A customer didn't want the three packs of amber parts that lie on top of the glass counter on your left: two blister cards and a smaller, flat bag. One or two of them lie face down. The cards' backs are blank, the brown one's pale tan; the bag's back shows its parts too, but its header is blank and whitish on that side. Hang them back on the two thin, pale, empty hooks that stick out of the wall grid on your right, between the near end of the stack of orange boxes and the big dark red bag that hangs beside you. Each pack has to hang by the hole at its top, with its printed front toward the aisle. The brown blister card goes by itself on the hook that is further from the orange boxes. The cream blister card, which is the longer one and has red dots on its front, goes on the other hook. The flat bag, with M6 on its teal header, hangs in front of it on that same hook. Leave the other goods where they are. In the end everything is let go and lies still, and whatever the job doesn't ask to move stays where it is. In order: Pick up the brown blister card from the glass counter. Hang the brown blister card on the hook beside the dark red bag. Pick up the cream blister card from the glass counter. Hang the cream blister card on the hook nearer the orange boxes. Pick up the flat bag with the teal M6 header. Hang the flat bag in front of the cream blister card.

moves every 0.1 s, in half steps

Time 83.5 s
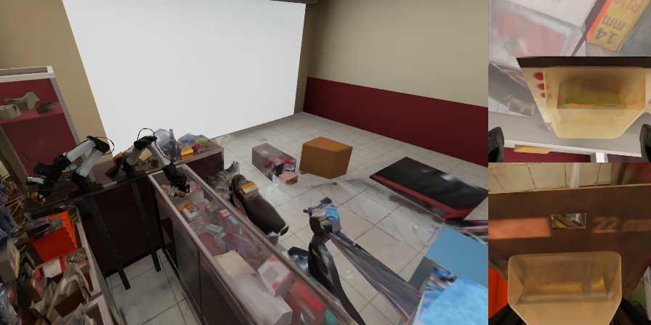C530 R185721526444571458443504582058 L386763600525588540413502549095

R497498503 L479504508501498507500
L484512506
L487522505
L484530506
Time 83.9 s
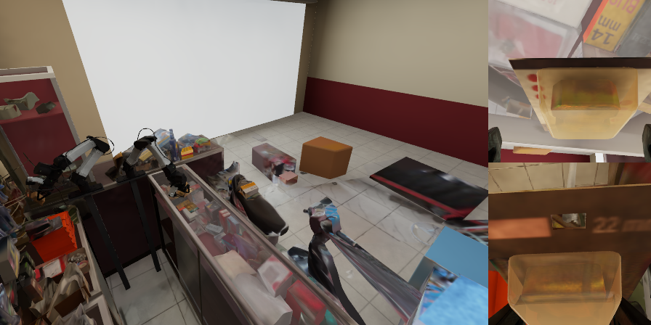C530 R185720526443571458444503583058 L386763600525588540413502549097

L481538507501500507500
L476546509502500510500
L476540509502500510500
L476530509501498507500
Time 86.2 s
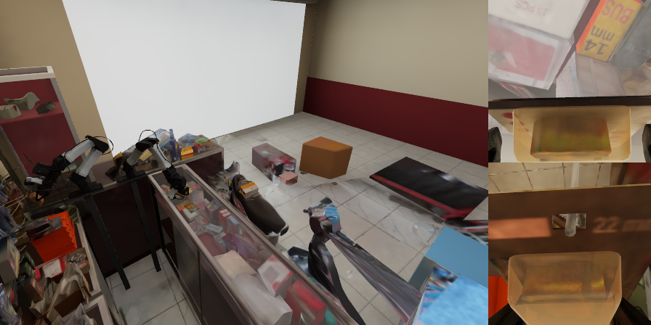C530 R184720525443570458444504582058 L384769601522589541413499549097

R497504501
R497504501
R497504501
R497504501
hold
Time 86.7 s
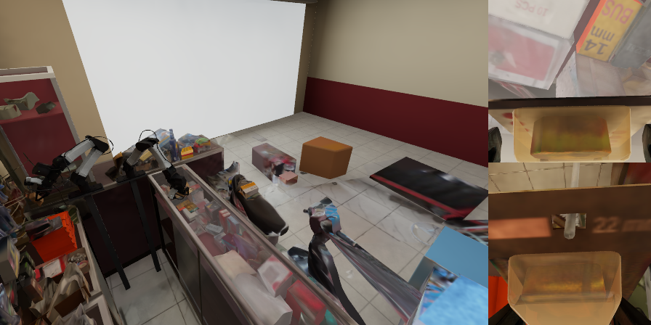C530 R183721525443570457443504582058 L384769601522589541413499549097

hold
hold
hold
R495506497500502500490 L500498500500500500492
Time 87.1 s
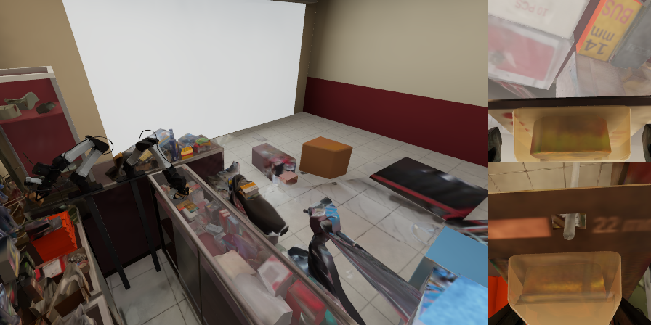C530 R183721525443570457443504582058 L384769601522589541413499549095

R487510494498502504490 L500498500500500500492
R482512492497504505490 L500498500500500500484
R481512493497504507490 L500498500500500500484
R477512492497504507490 L500498500500500500484
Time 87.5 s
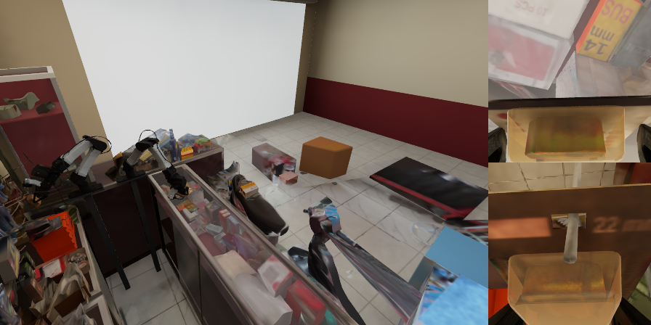C530 R180723523441567455444505582058 L383769601522589541413499549090

R475512493498504510490 L500498500500500500492
R473514492498504508490 L500498500500500500492
R473514492498504508490 L500498500500500500492
R473514492498504508490 L500482500
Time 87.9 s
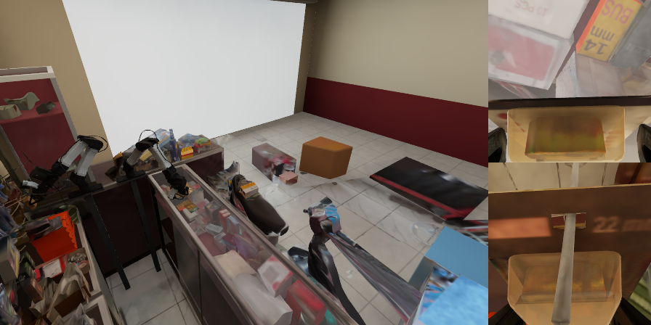C530 R175724520436562454445505583058 L383769601522589541413499549090

R473514492498504510490 L500466500
R473514492498504510490 L499436488497494497490
R475516493498506508490 L497406479494490495490
R483512499502504505514 L495394434479470479490
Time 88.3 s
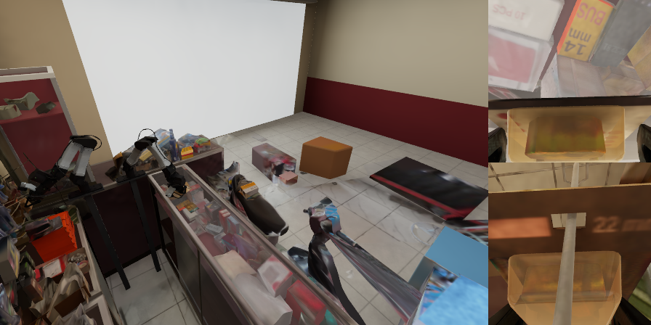C530 R171726517433556452445506583058 L378765602513590542412492546090

R491508505504504502511 L494390394467452467490
R497504507504504502510 L477400355456434462490
R498506508 L459410340450420461490
R513500515504498500500 L444416344448408465490
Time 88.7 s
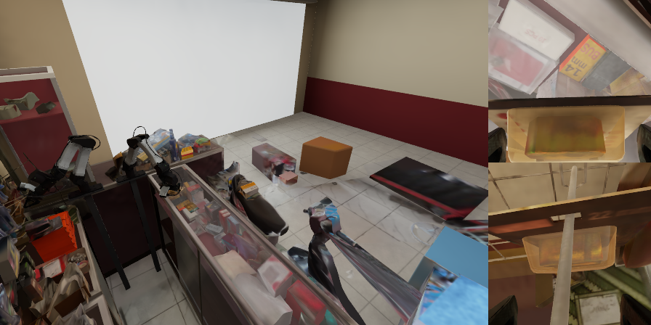C530 R170726517432556453446505584069 L370754583513594533402506521090

R527496523504492500500 L433418348448402469490
R550480534502484501500 L421418356449396477490
R568468538499474502500 L410418360451394482490
R578460536496468500500 L397418369455390488490
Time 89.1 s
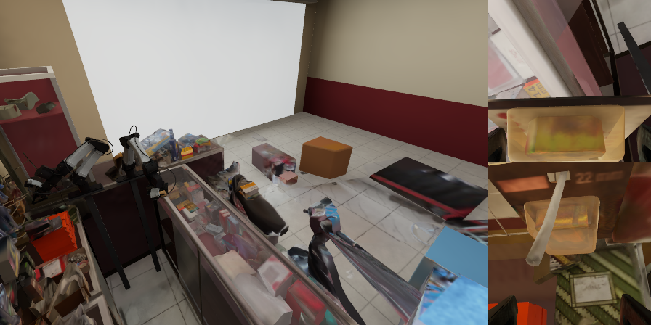C530 R178723525435558450441503580069 L354746564508597522404513475090

R552468515495474502500 L435434406466416489490
R527478495495482502500 L474450442476444489490
R514488489496488498500 L503462469484468491490
R510492492498492499500 L509464480489482491490
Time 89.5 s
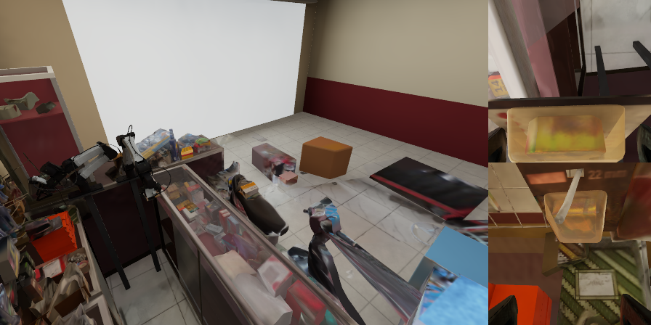C530 R182721527438556445435503576069 L346743556505599516414512450089

R508490493498494499500 L511464481489490491490
R507490494 L513464482491494491490
R505490494 L512466484491498491490
R503486495 L509476486494500495490
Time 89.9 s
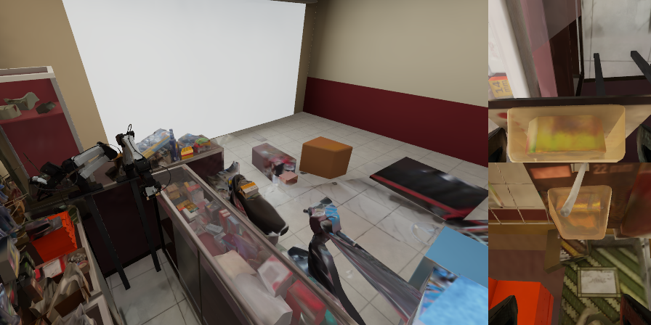C530 R183722526440557444434503575069 L348739554508599512417513446089

R501486494 L503490495
R500488496
R499494497
hold
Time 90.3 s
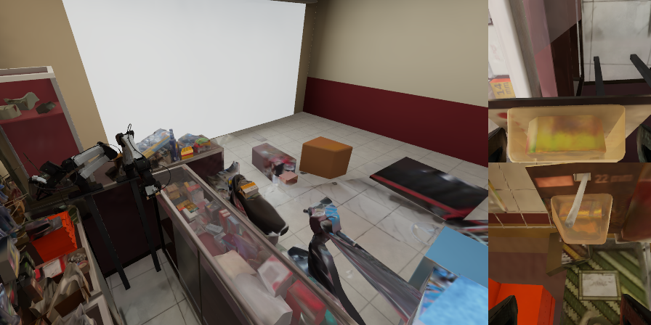C530 R183720526440556444434504575069 L348738554508599512417513446089

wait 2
R513494506500496496506 L513500515506504501490
R528488511501490494506 L527500528510506502490
R564486505509490467500 L554500549517510506490
R589488497520496441500 L577504571523514506490
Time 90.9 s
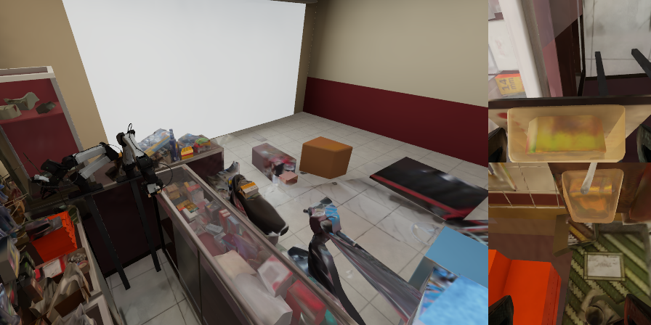C530 R191720528451567445430507571074 L353736558506599514416513447089

R611486489528504425500 L585524588531518510490
R617488490533516418500 L578538598534522513490
R623484497540530422500 L569550600534524518490
R631480498548536425500 L563554602531526519490
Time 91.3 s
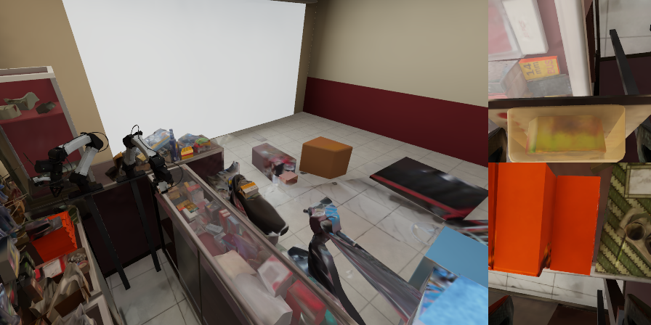C530 R213717528487593467433517572074 L365739572501597526413514453089

R646476499552542429500 L554562602529526522490
R654474500557546434500 L546568605529524524490
R660470506563548441500 L538576603528524526490
R665468510566550447500 L532580603525524527490
